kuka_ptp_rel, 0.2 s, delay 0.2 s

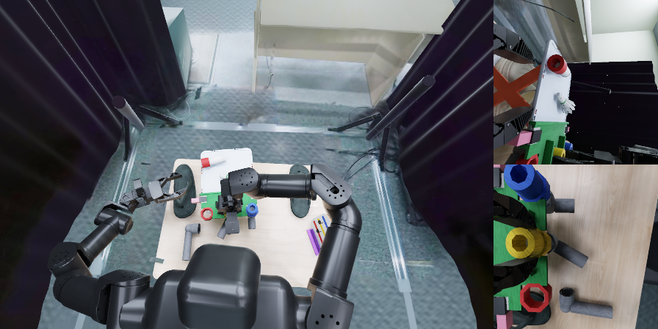R joints -100 -20 111 -105 8 -14 68, 344 27 194, 2 3 -100, -17 99 3, 44. L joints -21 63 -53 -79 60 -32 -46, 462 238 190, 45 -89 -10, -89 -46 0, 67. Camera 58 -46 1233, 44 1 -90, 5 -100 1

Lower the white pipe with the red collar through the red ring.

R: PTP_REL {A1 -0.11, A2 0.19, A3 0.06, A4 1.06, A5 0.68, A6 -2.88, A7 -0.85}
R: GRIP(0.0)
L: PTP_REL {A1 -2.55, A2 -2.37, A3 -0.05, A4 3.18, A5 -0.34, A6 1.29, A7 -2.63}
L: GRIP(67.8)
